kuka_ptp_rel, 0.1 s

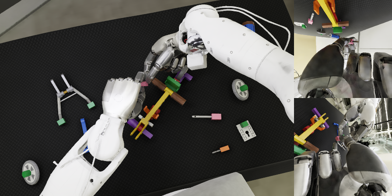R joints 98 -15 -38 50 2 41 -24, 495 -4 157, -64 65 -40, -50 4 86, 19, tips -41 -83 194, -39 -109 195, -20 -77 100, 0 -78 94, 18 -84 82. L joints 38 -40 31 106 -133 -3 -24, 484 16 158, 45 -44 -78, 85 -5 52, 8, tips -39 88 189, -39 105 190, -22 77 101, -3 78 96, 16 84 85. Camera 239 62 940, 25 -6 -97, -24 -97 0

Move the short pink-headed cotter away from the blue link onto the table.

R: PTP_REL {A1 0.55, A2 0.47, A3 -1.35, A4 0.24, A5 0.74, A6 -0.20, A7 0.76}
R: GRIP(20.6)
L: GRIP(0.0)
